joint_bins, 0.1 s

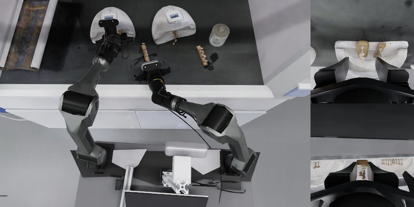R joints 57 125 -79 70 -37 -48, 418 96 30, 89 29 -36, -30 95 3, 18. L joints -11 109 -83 31 28 -43, 520 249 74, 71 11 -70, -16 99 0, 55. Camera -44 40 852, 31 2 -95, 5 -100 0

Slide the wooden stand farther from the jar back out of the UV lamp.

128 128 128 128 128 128 9 128 128 128 128 128 128 167
